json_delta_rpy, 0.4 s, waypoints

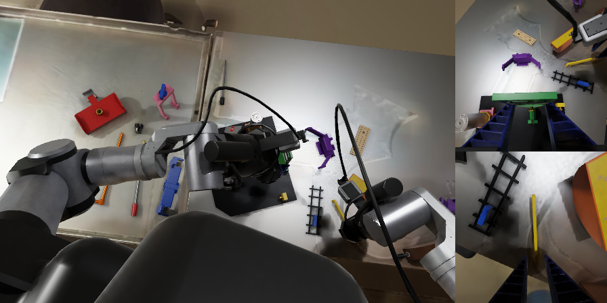R 283 -303 56, 1 1 -100, 74 -68 0, 27. L 365 -62 174, 40 -58 -71, -83 -56 -1, 44. Camera 140 -1 973, 23 9 -97, 35 -94 0

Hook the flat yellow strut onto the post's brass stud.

{"right": {"position": {"x": 2.6, "y": 1.3, "z": -40.7}, "rotation": {"roll": 0.6, "pitch": -0.9, "yaw": 0.5}, "grip": 0.20}, "left": {"position": {"x": -0.6, "y": -0.6, "z": 0.5}, "rotation": {"roll": -0.2, "pitch": 0.1, "yaw": -0.1}, "grip": 0.00}}
